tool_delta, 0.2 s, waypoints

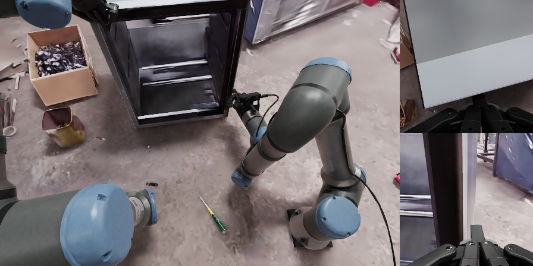R 166 763 693, -26 21 94, 96 -1 26, 0. L -265 386 602, 4 90 44, 100 0 -8, 1. Camera 938, 1 85 53, 100 -1 0

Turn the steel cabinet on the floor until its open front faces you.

R500490501501500500500 L507494502500501501499
